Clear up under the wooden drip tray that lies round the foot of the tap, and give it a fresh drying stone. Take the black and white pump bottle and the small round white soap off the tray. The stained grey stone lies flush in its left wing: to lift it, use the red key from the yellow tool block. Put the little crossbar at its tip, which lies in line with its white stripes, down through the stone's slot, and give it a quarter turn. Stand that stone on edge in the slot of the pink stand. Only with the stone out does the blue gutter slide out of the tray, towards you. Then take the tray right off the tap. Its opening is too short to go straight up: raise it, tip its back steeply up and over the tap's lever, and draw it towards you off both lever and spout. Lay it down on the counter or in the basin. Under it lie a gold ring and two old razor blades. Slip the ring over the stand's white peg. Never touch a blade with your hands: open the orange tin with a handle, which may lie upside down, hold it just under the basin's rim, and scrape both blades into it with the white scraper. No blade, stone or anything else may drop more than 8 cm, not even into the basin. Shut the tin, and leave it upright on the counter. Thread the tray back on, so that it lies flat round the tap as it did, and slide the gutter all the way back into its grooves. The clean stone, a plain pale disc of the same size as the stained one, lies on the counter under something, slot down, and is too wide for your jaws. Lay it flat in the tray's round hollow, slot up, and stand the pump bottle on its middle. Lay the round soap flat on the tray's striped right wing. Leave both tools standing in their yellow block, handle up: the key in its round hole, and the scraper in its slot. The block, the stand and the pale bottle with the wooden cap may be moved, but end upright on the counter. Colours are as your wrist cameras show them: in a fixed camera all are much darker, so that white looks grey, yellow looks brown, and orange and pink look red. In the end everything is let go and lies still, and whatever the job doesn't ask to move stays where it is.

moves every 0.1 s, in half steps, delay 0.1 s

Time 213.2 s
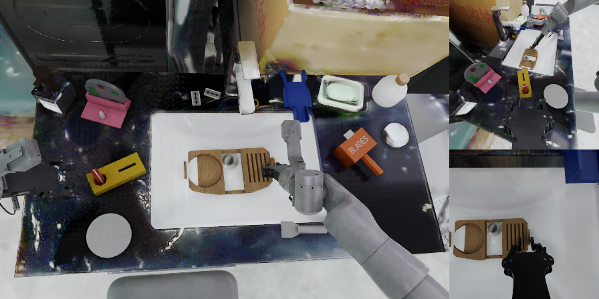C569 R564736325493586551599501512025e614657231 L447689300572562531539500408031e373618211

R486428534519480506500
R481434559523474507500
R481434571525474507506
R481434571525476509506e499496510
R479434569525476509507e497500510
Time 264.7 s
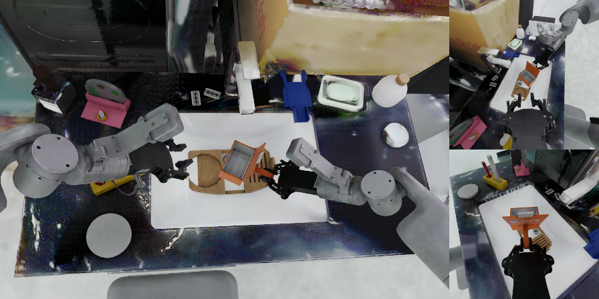C569 R548702307431565532542500591014e627624222 L499665307571562532542499409026e385623244

R470512506498520500490 L438490502495490511507
R464514503498520500490 L426486507498490512505
R472512500498512500490 L450490504497494508500
R472512500498512500490 L454510502499488506500e484510470
R470512506500518500490 L443530499499482504500e481518458
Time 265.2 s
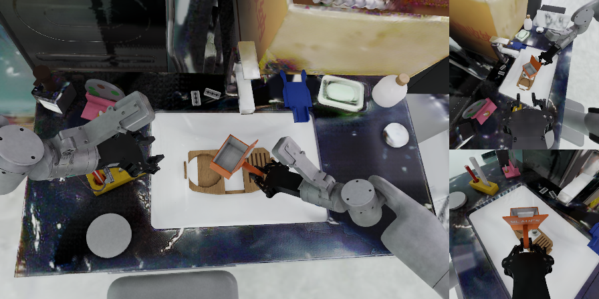C569 R543705311438566543557500582014e627626223 L485664308563569536549500413033e381621236

R462514505500520502490 L435540494497480504500
R472510500498512502490 L457526495497486504500
R471512498498512500490 L469538492498486502500
R472512506498518500490 L466556490500480500500
R460514503498520502490 L460568487498478500500
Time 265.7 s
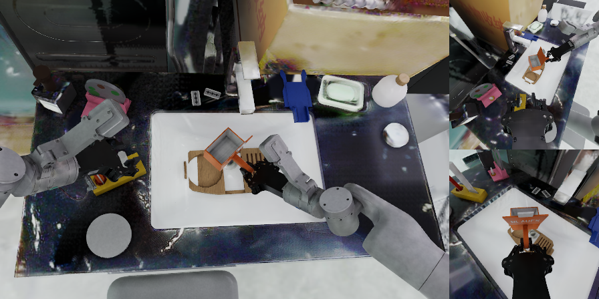C569 R537707313446566553570500571014e625631227 L473674308555570546563501423033e377623228

R470510500498512500490 L474548487496486501500
R467510498498512500490 L474548489496484501500
R471510508500518500490 L466556490498480500500
R460512503500518502490 L462568485498478500500
R470510500500512502490 L472550487498484500500
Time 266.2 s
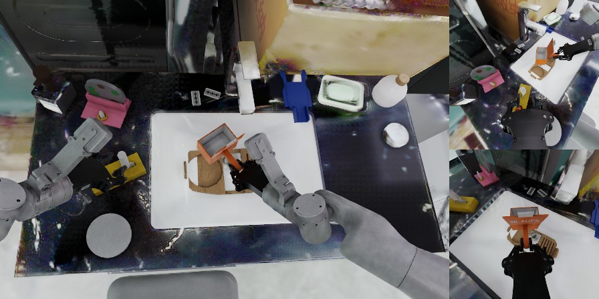C569 R531710316457566562582499558014e621639233 L465687306546570555576501435033e375626221

R460512505498518502490 L491524489498494500500
R455516514498530502490e458576534 L499506496
R437516512501532504490e440594538
R438524508498534502490
R456516502498518502490
